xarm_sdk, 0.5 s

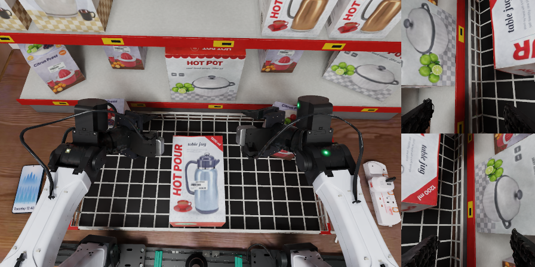R 324 -110 261, 51 65 -56, 71 4 70, 63. L 318 135 228, 54 -58 -61, -73 3 -68, 62. Camera 21 4 864, 41 0 -91, 3 -100 1
right.set_servo_cartesian([323.7, -109.8, 261.3, 128.8, -26.2, 122.2])
right.set_gripper_position(595)
left.set_servo_cartesian([318.0, 135.4, 227.5, -131.8, -24.1, -116.6])
left.set_gripper_position(590)

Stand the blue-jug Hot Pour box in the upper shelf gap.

right.set_servo_cartesian([250.4, -116.6, 213.4, 146.5, -30.7, 110.7])
right.set_gripper_position(587)
left.set_servo_cartesian([237.8, 132.3, 206.0, -146.3, -29.8, -107.4])
left.set_gripper_position(588)
